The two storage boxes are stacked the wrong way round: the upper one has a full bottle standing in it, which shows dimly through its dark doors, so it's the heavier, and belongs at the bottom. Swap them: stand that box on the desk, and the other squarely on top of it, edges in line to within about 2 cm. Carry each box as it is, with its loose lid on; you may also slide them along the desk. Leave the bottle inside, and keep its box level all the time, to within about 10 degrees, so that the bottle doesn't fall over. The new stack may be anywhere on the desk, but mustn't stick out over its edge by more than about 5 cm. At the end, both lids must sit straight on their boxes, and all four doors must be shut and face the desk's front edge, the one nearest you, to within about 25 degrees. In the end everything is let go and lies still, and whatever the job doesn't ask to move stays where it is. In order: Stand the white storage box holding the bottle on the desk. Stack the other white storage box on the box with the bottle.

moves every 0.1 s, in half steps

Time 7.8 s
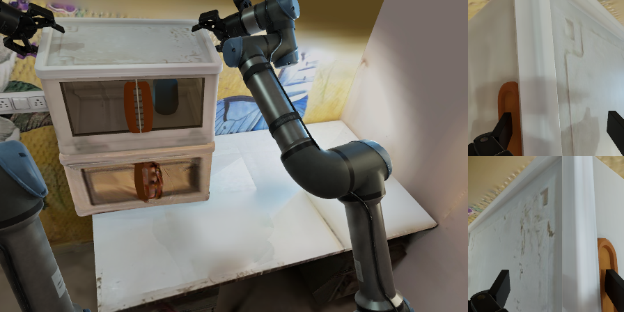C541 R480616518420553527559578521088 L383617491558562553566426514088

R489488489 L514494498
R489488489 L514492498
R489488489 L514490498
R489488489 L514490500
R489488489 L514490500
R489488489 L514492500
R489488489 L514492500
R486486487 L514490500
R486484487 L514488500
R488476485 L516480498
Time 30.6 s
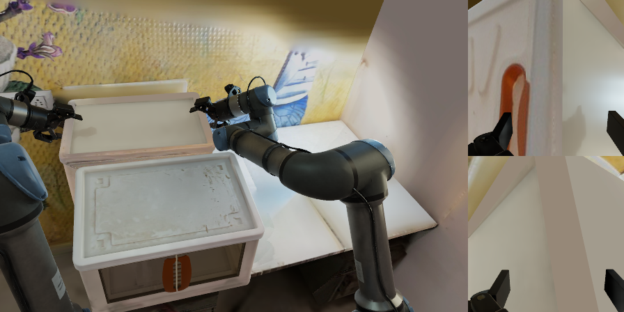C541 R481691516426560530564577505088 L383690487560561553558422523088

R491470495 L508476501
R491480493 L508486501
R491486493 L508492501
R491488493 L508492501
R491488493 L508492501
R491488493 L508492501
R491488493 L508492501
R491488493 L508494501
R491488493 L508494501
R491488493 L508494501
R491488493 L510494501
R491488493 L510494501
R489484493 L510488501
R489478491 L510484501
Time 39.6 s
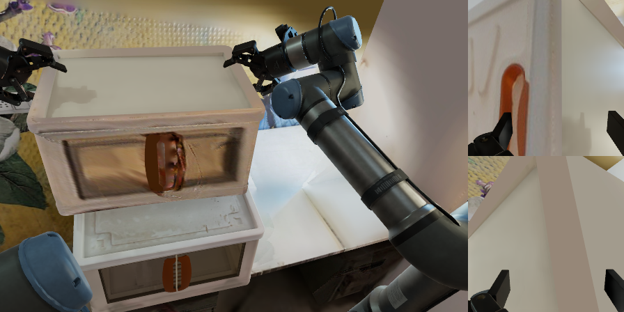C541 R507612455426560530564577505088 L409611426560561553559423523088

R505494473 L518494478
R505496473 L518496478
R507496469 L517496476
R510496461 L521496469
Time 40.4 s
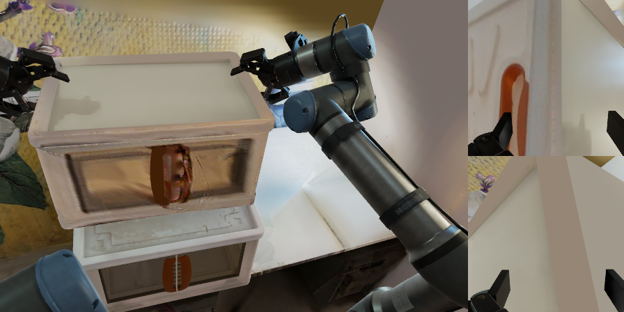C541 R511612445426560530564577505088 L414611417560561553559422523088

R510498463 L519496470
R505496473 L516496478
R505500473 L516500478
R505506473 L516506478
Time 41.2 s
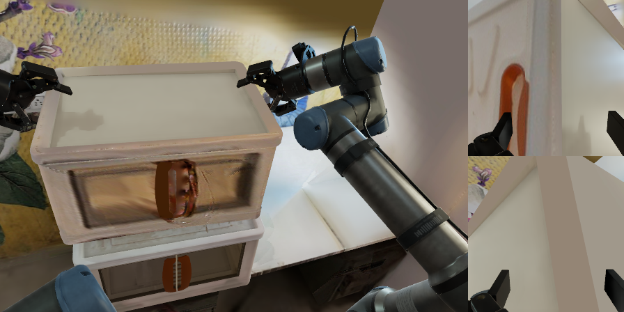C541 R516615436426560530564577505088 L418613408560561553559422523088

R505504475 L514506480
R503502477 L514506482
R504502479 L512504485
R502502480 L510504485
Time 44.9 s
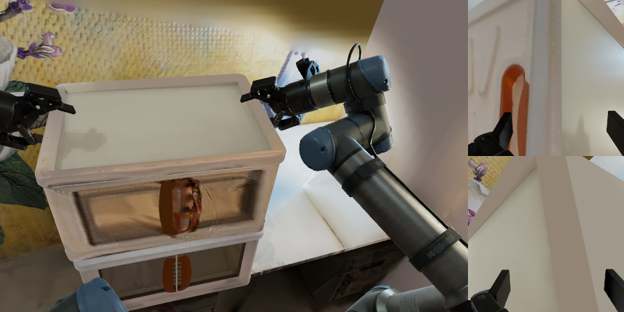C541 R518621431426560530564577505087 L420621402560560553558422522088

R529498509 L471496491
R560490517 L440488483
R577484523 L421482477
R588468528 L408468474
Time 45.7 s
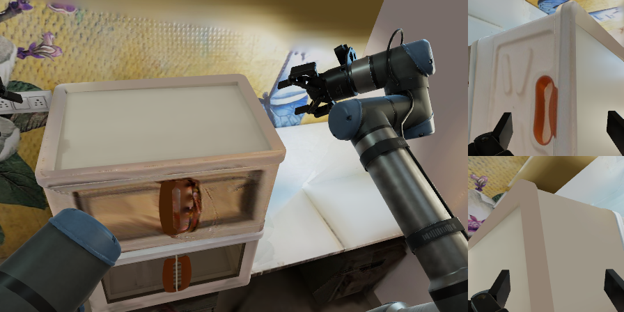C541 R541612437426560530564577505087 L398612395560560553558422522088

R519486508 L479484494
R506494503 L492494497
R502496504 L496496498
hold
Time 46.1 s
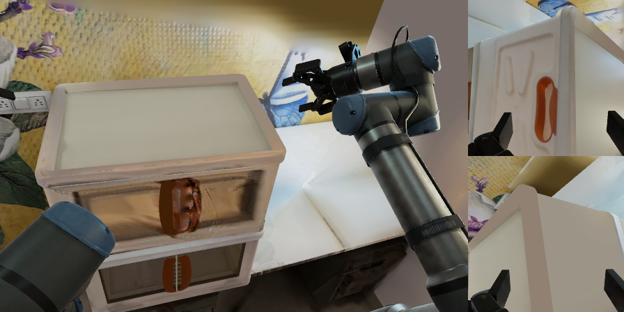C541 R543611438426560530564577505087 L397610395560560553558422522088

hold
hold
hold
hold
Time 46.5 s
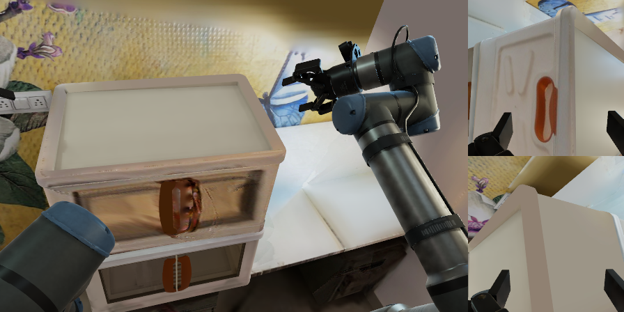C541 R543611438426560530564577505087 L396610395560560553558422522088

hold
hold
hold
hold
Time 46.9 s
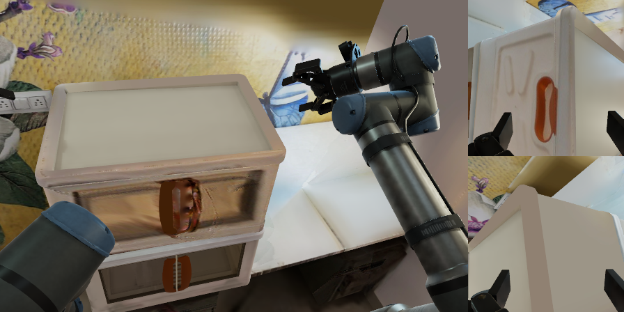C541 R543611438426560530564577505087 L396610395560560553558422522088

hold
hold
hold
hold
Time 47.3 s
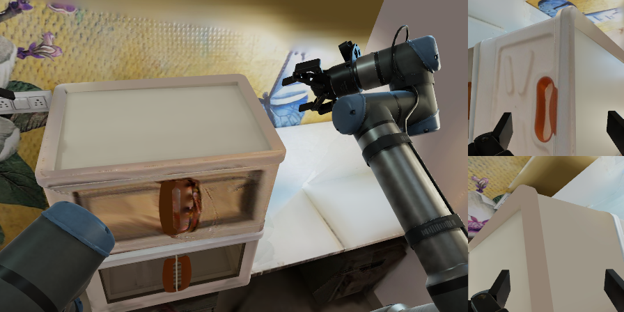C541 R543611438426560530564577505087 L396610395560560553558422522088

done
